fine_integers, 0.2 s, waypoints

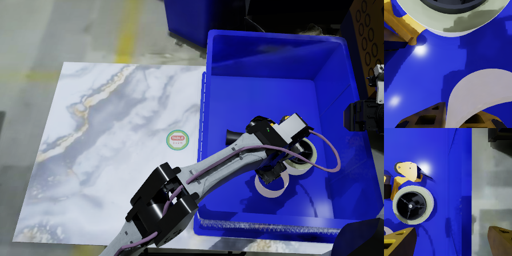R 340 -391 268, 42 -6 -91, -4 -100 4, 64. L 292 -193 86, 13 -22 -97, -86 -51 0, 7. Camera -1 9 871, 47 -1 -88, 0 -100 1
33956,-39083,26827,30159,-507,6631,6374,29212,-19327,8566,25988,-14894,3338,656

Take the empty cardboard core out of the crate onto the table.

34018,-39056,26789,30212,-608,6454,6442,27980,-16671,13936,26057,-14823,3461,0
